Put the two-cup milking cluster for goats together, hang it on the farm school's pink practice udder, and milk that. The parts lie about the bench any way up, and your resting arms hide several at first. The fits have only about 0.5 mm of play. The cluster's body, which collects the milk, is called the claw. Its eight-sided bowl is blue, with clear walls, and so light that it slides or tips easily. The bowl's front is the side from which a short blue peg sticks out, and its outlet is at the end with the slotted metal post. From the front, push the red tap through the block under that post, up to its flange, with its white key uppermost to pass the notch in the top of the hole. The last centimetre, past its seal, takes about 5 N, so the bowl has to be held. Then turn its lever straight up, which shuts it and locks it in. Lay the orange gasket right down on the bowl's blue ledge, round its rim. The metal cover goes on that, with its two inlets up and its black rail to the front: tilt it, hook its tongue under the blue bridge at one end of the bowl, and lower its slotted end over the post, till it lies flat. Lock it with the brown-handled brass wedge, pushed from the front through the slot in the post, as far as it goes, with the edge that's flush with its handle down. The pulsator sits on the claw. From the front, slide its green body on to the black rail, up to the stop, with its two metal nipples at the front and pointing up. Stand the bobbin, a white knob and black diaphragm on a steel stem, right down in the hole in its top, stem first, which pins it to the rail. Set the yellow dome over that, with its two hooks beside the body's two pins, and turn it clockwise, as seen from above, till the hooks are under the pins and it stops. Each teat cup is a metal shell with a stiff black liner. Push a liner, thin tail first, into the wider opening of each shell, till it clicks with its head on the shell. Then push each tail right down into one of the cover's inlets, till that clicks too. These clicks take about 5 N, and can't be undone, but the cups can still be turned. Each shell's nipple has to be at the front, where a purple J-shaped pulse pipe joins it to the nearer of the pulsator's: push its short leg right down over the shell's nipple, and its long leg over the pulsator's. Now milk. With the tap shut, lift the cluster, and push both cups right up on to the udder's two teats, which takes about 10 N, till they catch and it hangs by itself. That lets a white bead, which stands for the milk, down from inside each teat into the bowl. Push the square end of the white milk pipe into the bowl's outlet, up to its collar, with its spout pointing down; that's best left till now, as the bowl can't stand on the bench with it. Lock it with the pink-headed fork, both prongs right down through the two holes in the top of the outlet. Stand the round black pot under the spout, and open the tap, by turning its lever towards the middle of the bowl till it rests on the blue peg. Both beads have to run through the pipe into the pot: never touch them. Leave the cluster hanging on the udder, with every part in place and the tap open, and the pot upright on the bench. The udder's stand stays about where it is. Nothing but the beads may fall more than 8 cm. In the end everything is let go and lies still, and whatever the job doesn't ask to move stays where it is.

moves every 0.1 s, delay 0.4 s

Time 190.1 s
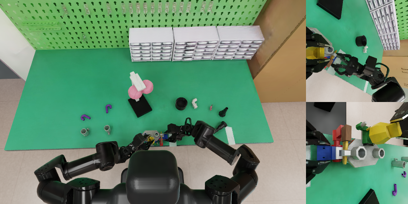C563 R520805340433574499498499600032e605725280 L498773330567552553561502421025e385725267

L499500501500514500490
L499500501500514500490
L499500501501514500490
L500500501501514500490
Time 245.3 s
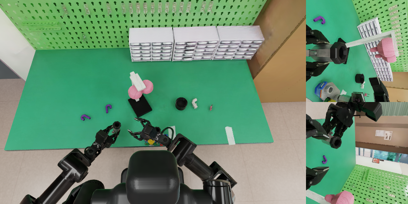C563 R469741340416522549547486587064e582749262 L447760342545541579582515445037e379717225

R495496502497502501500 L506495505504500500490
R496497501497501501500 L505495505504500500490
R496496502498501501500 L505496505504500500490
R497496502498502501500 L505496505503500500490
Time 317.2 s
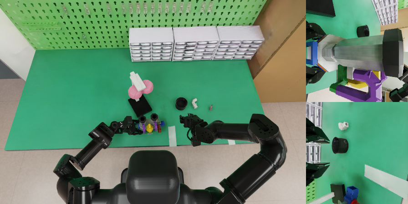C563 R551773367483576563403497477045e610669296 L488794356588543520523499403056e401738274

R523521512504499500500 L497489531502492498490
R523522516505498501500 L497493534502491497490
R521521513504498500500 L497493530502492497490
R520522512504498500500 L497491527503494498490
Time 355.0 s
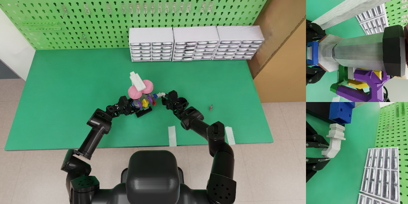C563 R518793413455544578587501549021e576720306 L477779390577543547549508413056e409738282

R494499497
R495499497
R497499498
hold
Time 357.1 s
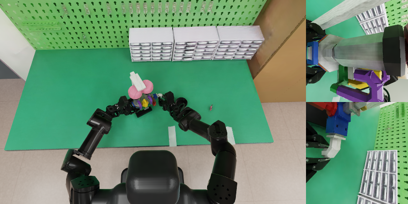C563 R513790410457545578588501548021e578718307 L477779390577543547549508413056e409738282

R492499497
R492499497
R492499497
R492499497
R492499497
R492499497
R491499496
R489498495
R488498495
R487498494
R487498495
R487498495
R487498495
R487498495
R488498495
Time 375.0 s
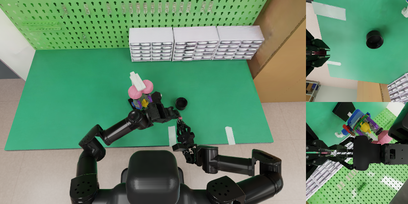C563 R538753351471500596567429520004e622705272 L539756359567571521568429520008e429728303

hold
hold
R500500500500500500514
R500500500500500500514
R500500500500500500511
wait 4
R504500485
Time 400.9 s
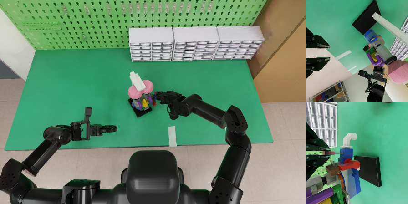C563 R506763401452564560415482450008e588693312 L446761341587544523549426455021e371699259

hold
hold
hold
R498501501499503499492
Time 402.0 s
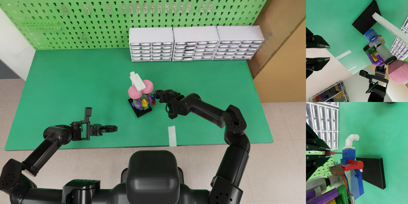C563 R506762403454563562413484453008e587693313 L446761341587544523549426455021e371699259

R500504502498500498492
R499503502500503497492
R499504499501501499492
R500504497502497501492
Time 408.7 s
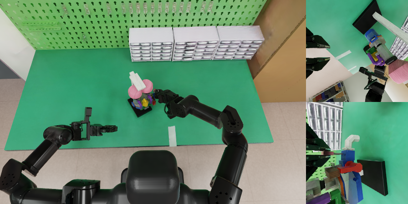C563 R504764405454560566413488451009e585695313 L446761341587544523549426455021e371699259

R502508497500500498492
R502509495500503500492
R500508494
R500508493
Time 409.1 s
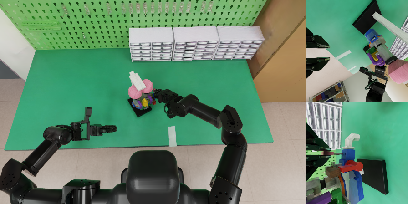C563 R504764406454560565414487451009e585695314 L446761341587544523549426455021e371699259

R500507495
R500507496
R500507496
R501507496
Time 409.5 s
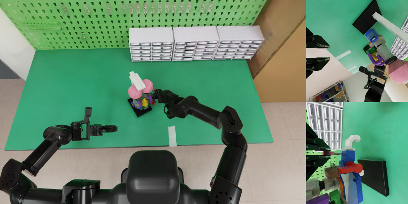C563 R504764406455559567413488453009e585696313 L446761341587544523549426455021e371699259

R501507496
R501506497
R501506497
R501506497
R501506497
R501506497
R501506497
R501506497
R501506497
R501506497
R501503498
R502499499498500498492
R502498499496500502492
R501496500495500507492
R501496501497500506492
R503499502
R501498502
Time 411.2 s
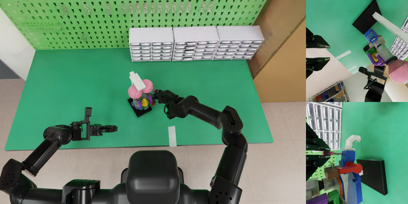C563 R504764405455560566413487453009e585695313 L446761341587544523549426455021e371699259

R501498502
R501498502
R501498502
R501499501
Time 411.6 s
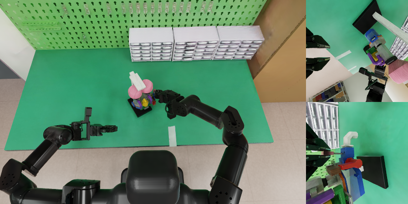C563 R504764404451560563414480453008e586695313 L446761341587544523549426455021e371699259

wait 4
R501500498500501498492
R501501496500501496492
R500501495499500496492
R500501495499500496492
R498502498499498497492
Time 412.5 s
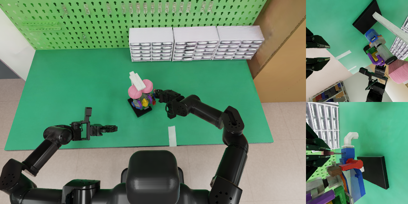C563 R505764405452560564414480454008e586695313 L446761341587544523549426455021e371699259

R496502501499495498492
R498503502500499498492
R500504500500503497492
R499504496501500500492
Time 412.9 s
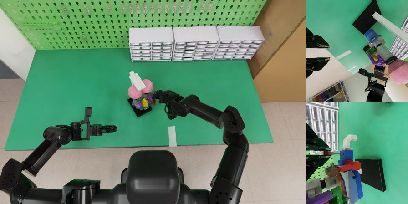C563 R506764404456563564412484455008e586694313 L446761341587544523549426455021e371699259

R497504493501496502492
R501506495
R501505497
R501505497
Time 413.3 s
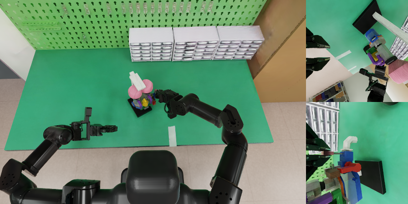C563 R506764405457564564412486455008e585694314 L446761341587544523549426455021e371699259

R501505497
R501505497
R501505497
R501505497
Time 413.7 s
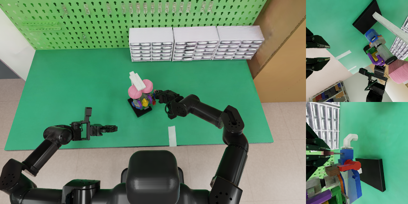C563 R505764404454562564413485452008e586694313 L446761341587544523549426455021e371699259

R501504497
R501504498
R501504498
R501504498
R501504498
R501504498
R501504498
R501504498
R501504498
R501504498
R500501499499502500492
R500498500499503501492
R498497502500501504492
R497496505500499506492
R498496508501499506492
R498496507501500504492
R498496504
R498496503
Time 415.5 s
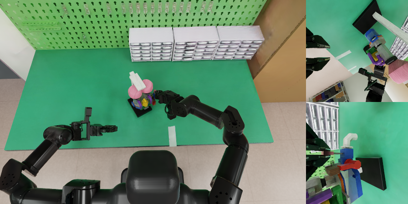C563 R505764404453561564413482453008e586695313 L446761341587544523549426455021e371699259

R498496502
R498496502
R497496502
R498497501
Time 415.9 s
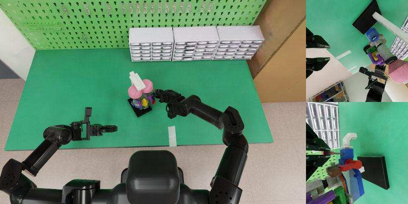C563 R505764405451559564414479453008e586696313 L446761341587544523549426455021e371699259

R499498501
hold
hold
hold
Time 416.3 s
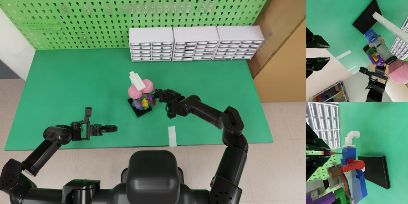C563 R504764406450559564414479453008e586696313 L446761341587544523549426455021e371699259

hold
hold
hold
hold
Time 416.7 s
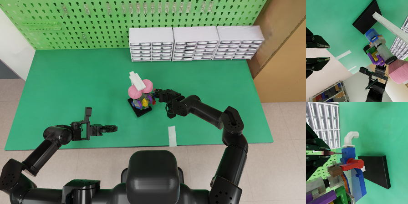C563 R504764406450559564414478453008e586696313 L446761341587544523549426455021e371699259

hold
R501500498499500498492
R501501496499500495492
R500501495498500493492
R499502494498500493492
R500501496500498495492
R502503497502496497492
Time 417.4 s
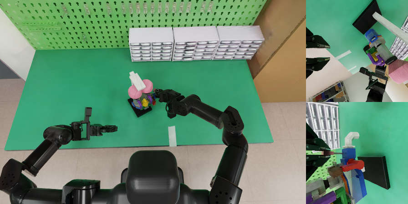C563 R505763406452560564414480454008e586695313 L446761341587544523549426455021e371699259

R502504496502499500492
R502504495500503502492
R500506496498501501492
R498505500498497500492
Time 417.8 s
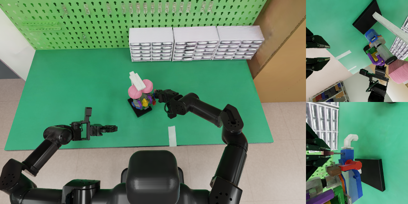C563 R505764404456564563413486453008e585693314 L446761341587544523549426455021e371699259

R499504500499497499492
R500504499
R500504498
R500504497
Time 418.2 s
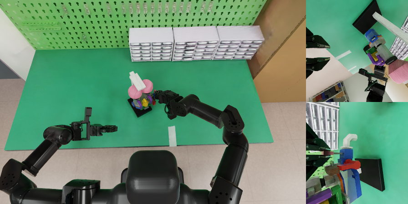C563 R505764404455563563413485453008e586694313 L446761341587544523549426455021e371699259

R500504497
R501504497
R501504498
R500503498
R501503498
R501503498
R501503499
R501502499
R501502499
R501502499
R501502499
R501502499
R501502499
R501502499
R501502499
R501500501499502501492
R501497502499504501492
R500496505501502505492
R498495506503500509492
R501496509503500511492
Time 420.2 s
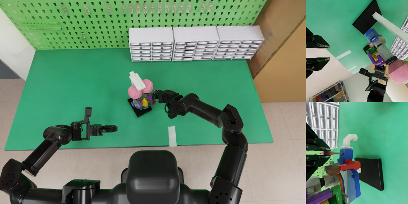C563 R504764404454564562414485451008e585694314 L446761341587544523549426455021e371699259

R502496509503501510492
R503496507502501505492
R502496504
R502495504
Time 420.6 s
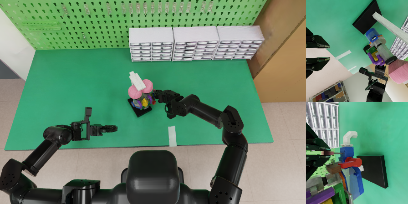C563 R503764405450559563415479452008e586695313 L446761341587544523549426455021e371699259

R502495504
R502495504
R501496503
R500497502
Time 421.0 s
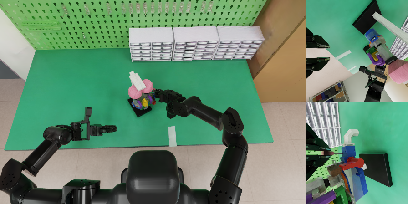C563 R504764406446556564416475451008e586697312 L446761341587544523549426455021e371699259

R500498502
hold
hold
hold
hold
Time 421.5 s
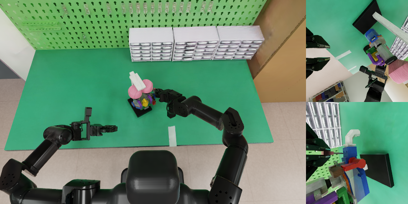C563 R504763406446555564416475452008e587697312 L446761341587544523549426455021e371699259

R505499501496499500492 L500507513506499503500
R510498503493498500492 L500515526511499505500
R511494507494499500492 L501514525510499504500
R510496505495499501492 L503513527511500504521
R511499503495498503492 L503515531514500506521
R511500503496499502492 L505511525511500504514
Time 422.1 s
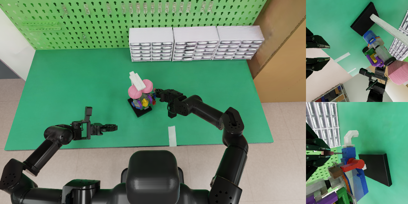C563 R505764406446558561417473452008e586697312 L445763344585546526552430451021e371701260

R513502503497500503492 L507510524511500504523
R513504501496500505492 L509511530514501506521
R513506501497501503492 L509508521510501504514
R508505501 L512505522511502504521
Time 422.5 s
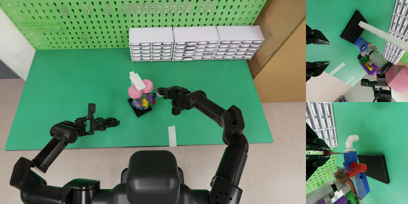C563 R510763408443561555419467452008e586694313 L446769355582547534557444440039e375709264

R502503499 L514507528515502506518
R501502499 L513504519510502503513
R500502499 L515504517510503503500
R501502499 L519504524515504506500
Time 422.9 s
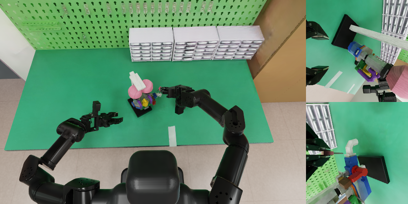C563 R514763409440560553420462453008e586694313 L449773365579547540560459431063e379716268

R501502499 L518502515509503503500
L517500512508503503500
L516500515510503505500
L521500514510504504500
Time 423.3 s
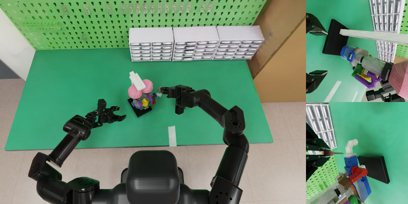C563 R514763409440560553420461453008e586694313 L454775375577545546559478423078e384721272

L511500508506502502500e510509504
L509499505504502501500e508508502
L509500505505502502500
L511500505505502502500
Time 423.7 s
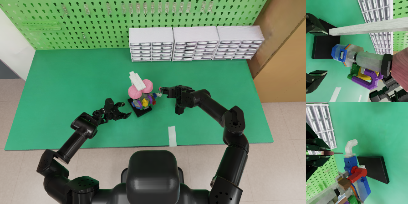C563 R514764409440560553420461453008e587695313 L461776380576543548556492418078e389725276

L509499505504501501500
L507499505503501501500
L507500504503502501500
L507499504503502501500
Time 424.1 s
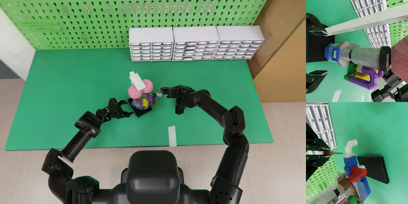C563 R514764409440560553420461454008e587695313 L466775383577542549554500416078e393728278

L507500503503501501500
L505500503
L502501501
hold
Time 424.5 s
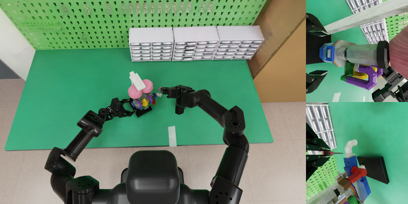C563 R514764409440560553420461454008e587695313 L469775385577541549552505415078e395729280

hold
hold
L506503504
L510506507
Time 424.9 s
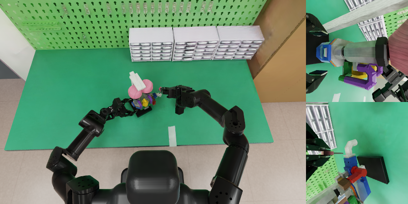C563 R514764409440560553420461454008e587695313 L470775385577540550551507414078e396730281

L513505507
L510504506
L508503505
L506503504
L506503504
L506503504
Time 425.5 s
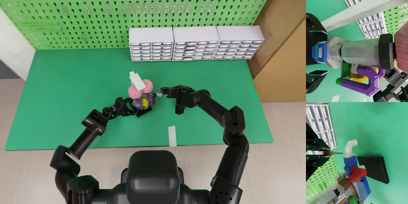C563 R514764409440560553420461454008e587695313 L474777388577540550551507415078e399731283

L506503504
L505502503
L503500501500500501465
L501500500500500501465
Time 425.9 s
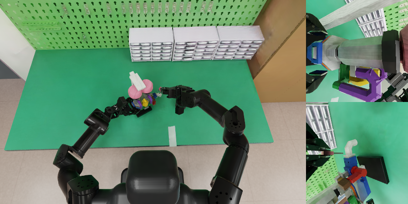C563 R514764409440560553420461454008e587695313 L476778389577540550551507415078e402732285

L500499500500500500474
L499500500500500500488
L499500500500500500488
L499500500500500500488
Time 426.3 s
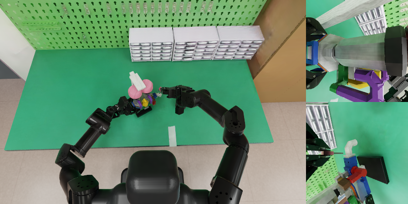C563 R514764409440560553420461454008e587695313 L478779390577541550551508415062e403732286

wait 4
R498505499499499501492
R497509499
R497510499
R494507498500499500492
R494505498
R495503498
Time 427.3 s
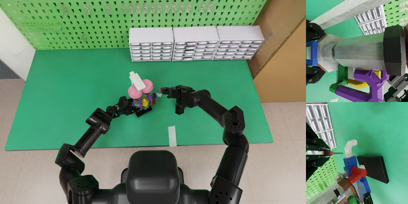C563 R514765409439560552421460454008e586695313 L478779390577541550551508415056e403732286

R495501498
R493499497
R492498497
R492498497
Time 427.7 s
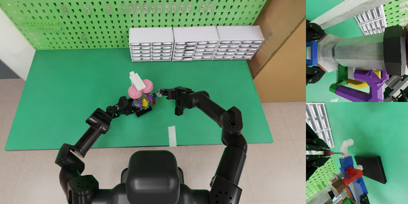C563 R513767408439560552421460453008e585696313 L478779390577541550551508415056e403732286

R495498499
R497498499
R498498500
R498498500
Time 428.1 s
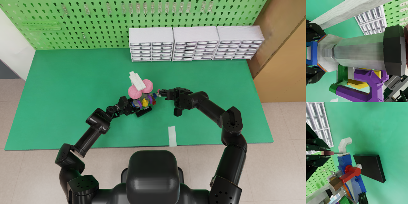C563 R511768407439560552421460453008e585697313 L478779390577541550551508415056e403732286

R498498500
R498498500
R498498500
R498499500
R498499500
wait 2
R501497501501499500492
R503494503503499499492
R501489501505500495492
R500486499506501491492
R495489496506500491492
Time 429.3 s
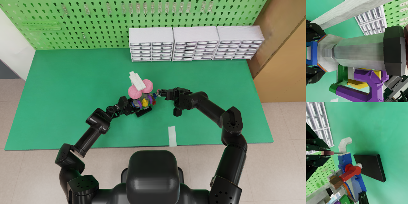C563 R511767407439560552421460453008e585696313 L478779390577541550551508415056e403732286

R494493496505500492492
R495498496503500494492
R496498498503501495492
R497499498503501496492
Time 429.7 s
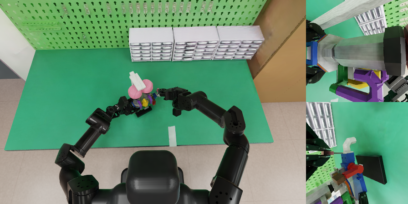C563 R510763406443561556419469451008e587694313 L478779390577541550551508415056e403732286

R495499496502500496492
R496500497502500495492
R497499499502500496492
R498503499
